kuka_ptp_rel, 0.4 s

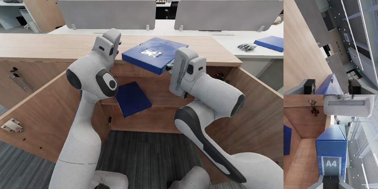R joints 47 -42 -12 -114 -8 159 -45, 372 -62 907, 81 58 -7, 6 4 100, 0. L joints -2 -27 -4 -98 -36 158 12, 474 185 954, 95 -32 1, -14 -40 91, 44. Camera -59 38 1168, 70 4 -71, 5 -100 0

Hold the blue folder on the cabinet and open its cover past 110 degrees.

L: PTP_REL {A1 0.09, A2 -0.05, A3 -0.17, A4 -0.12, A5 0.12, A6 0.08, A7 -0.19}
L: GRIP(44.3)
